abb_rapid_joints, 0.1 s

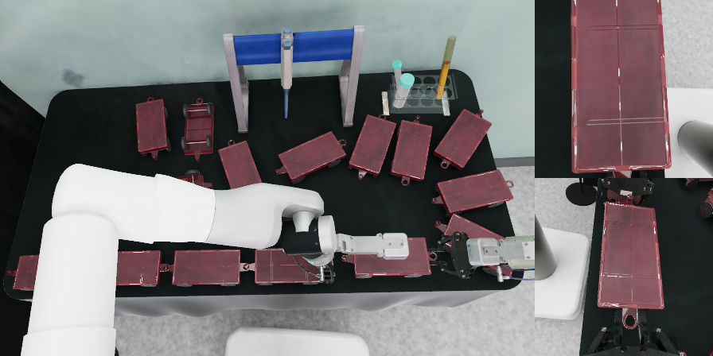R joints 93 83 -129 -93 36 -27 48, 317 -279 87, 7 72 -69, 99 5 16, 18. L joints -90 10 118 -97 -86 49 1, 301 -67 39, 1 -23 -97, -100 -5 0, 31. Camera 142 2 886, 39 8 -92, 5 -100 -7
T_ROB_R: MoveAbsJ [92.5,83.2,-129.3,-93.0,36.2,-26.6,47.7], vmax, fine, tool0;
T_ROB_R: g_MoveTo 18.3;
T_ROB_L: MoveAbsJ [-89.7,10.2,117.9,-96.8,-85.6,49.1,1.4], vmax, fine, tool0;
T_ROB_L: g_MoveTo 31.2;

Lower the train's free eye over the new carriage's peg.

T_ROB_R: MoveAbsJ [90.0,81.0,-130.8,-92.0,34.6,-27.9,43.3], vmax, fine, tool0;
T_ROB_R: g_MoveTo 0.0;
T_ROB_L: g_MoveTo 31.7;
